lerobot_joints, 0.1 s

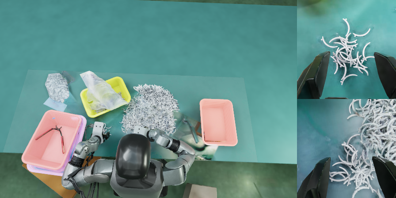R joints -45 -29 47 -32 17 71 32, 197 24 30, 10 60 -80, 98 -17 -1, 51. L joints 14 57 20 -39 -87 61 32, 195 229 34, 54 -6 -84, -8 -100 2, 58. Camera -4 -31 1113, 37 2 -93, 7 -100 1
{"right_j1.pos": -44.7, "right_j2.pos": -29.1, "right_j3.pos": 46.6, "right_j4.pos": -31.7, "right_j5.pos": 17.5, "right_j6.pos": 70.8, "right_j7.pos": 31.9, "right_grip.pos": 63, "left_j1.pos": 14.4, "left_j2.pos": 56.9, "left_j3.pos": 20.3, "left_j4.pos": -39.0, "left_j5.pos": -86.9, "left_j6.pos": 60.9, "left_j7.pos": 32.3, "left_grip.pos": 71}

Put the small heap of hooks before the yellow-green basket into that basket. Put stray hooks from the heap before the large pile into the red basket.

{"right_j1.pos": -42.8, "right_j2.pos": -28.0, "right_j3.pos": 50.0, "right_j4.pos": -26.4, "right_j5.pos": 15.1, "right_j6.pos": 65.1, "right_j7.pos": 30.3, "right_grip.pos": 64, "left_j1.pos": 13.5, "left_j2.pos": 54.2, "left_j3.pos": 13.4, "left_j4.pos": -35.9, "left_j5.pos": -77.3, "left_j6.pos": 58.2, "left_j7.pos": 28.8, "left_grip.pos": 73}
